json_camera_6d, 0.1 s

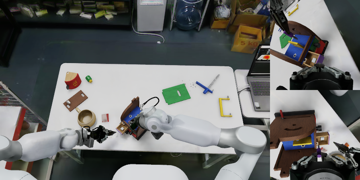R -27 171 1206, -40 15 91, -69 60 -40, 11. L -112 237 1277, 69 3 72, -18 98 13, 0. Camera 1338, -2 -46 -89
{"right": {"position": [-0.027, 0.171, 1.206], "rotation": [0.604, 0.786, 0.131, -0.692, 0.599, -0.403], "gripper": 0.011}, "left": {"position": [-0.112, 0.237, 1.277], "rotation": [0.702, 0.219, -0.677, -0.177, 0.975, 0.132], "gripper": 0.000}}

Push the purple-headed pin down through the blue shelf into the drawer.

{"right": {"position": [-0.025, 0.153, 1.235], "rotation": [0.624, 0.768, 0.145, -0.687, 0.628, -0.367], "gripper": 0.000}, "left": {"position": [-0.119, 0.246, 1.282], "rotation": [0.678, 0.177, -0.713, -0.104, 0.984, 0.146], "gripper": 0.000}}
